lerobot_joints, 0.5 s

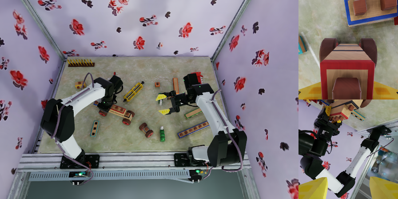R joints 9 78 64 -64 -67 75, 220 -115 236, -6 92 -38, -86 -24 -44, 48. L joints -30 102 77 -66 -14 -98, 291 178 79, 8 22 -97, 93 -38 -1, 31. Camera -121 -44 912, 48 -3 -88, -2 -100 2
{"right_j1.pos": 8.6, "right_j2.pos": 77.8, "right_j3.pos": 64.2, "right_j4.pos": -63.9, "right_j5.pos": -66.9, "right_j6.pos": 74.8, "right_grip.pos": 52, "left_j1.pos": -30.5, "left_j2.pos": 102.4, "left_j3.pos": 76.5, "left_j4.pos": -66.2, "left_j5.pos": -13.6, "left_j6.pos": -98.3, "left_grip.pos": 34}

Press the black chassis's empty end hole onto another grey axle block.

{"right_j1.pos": 8.6, "right_j2.pos": 77.8, "right_j3.pos": 64.2, "right_j4.pos": -63.9, "right_j5.pos": -66.9, "right_j6.pos": 74.8, "right_grip.pos": 52, "left_j1.pos": -30.7, "left_j2.pos": 102.5, "left_j3.pos": 77.3, "left_j4.pos": -67.1, "left_j5.pos": -14.0, "left_j6.pos": -98.7, "left_grip.pos": 0}
